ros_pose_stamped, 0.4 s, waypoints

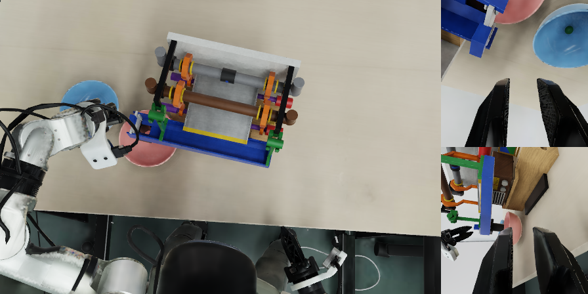R 142 -124 102, 87 47 -12, 0 -24 -97, 17. L 316 249 186, 49 -2 -87, -30 93 -19, 24. Camera 77 -5 940, 26 3 -97, 13 -99 0
right_pose: {position: {x: 0.1420, y: -0.1237, z: 0.1018}, orientation: {x: -0.681, y: 0.311, z: -0.398, w: 0.530}}
right_gripper: {position: 0.0170}
left_pose: {position: {x: 0.3156, y: 0.2485, z: 0.1863}, orientation: {x: -0.174, y: 0.952, z: -0.056, w: 0.246}}
left_gripper: {position: 0.0238}

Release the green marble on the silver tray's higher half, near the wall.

right_pose: {position: {x: 0.1420, y: -0.1237, z: 0.1018}, orientation: {x: -0.681, y: 0.311, z: -0.398, w: 0.531}}
right_gripper: {position: 0.0173}
left_pose: {position: {x: 0.3460, y: 0.2808, z: 0.1828}, orientation: {x: -0.399, y: 0.881, z: -0.119, w: 0.223}}
left_gripper: {position: 0.0242}
